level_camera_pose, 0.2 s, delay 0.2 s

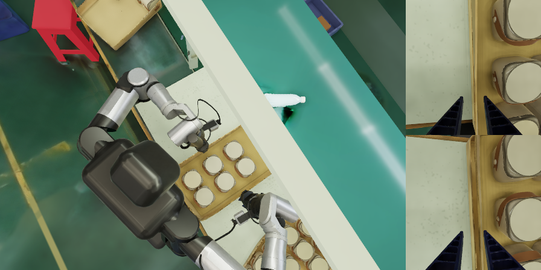R 171 1193 -88, -36 93 -7, -55 -15 82, 28. L -4 1193 174, 24 97 -3, 56 -16 -82, 30. Camera 1404, 0 98 18, 100 0 0
R543798228464593493445485582028 L499798293524597497556484418030

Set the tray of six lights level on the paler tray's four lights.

done
